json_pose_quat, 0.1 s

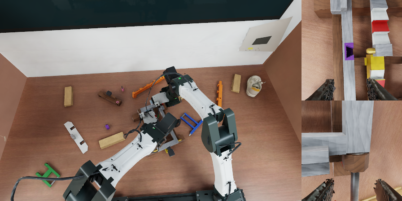R 476 -63 87, 19 21 -96, 91 32 25, 42. L 306 28 123, 47 9 -88, 29 -96 6, 36. Camera 57 43 865, 48 -3 -88, -7 -100 -1
{"right": {"position": [0.476, -0.063, 0.087], "rotation": [0.021, 0.567, 0.811, 0.142], "gripper": 0.042}, "left": {"position": [0.306, 0.028, 0.123], "rotation": [0.007, -0.958, -0.149, -0.246], "gripper": 0.036}}

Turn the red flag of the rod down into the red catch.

{"right": {"position": [0.476, -0.080, 0.096], "rotation": [-0.015, 0.567, 0.811, 0.146]}, "left": {"rotation": [0.007, -0.957, -0.149, -0.247]}}
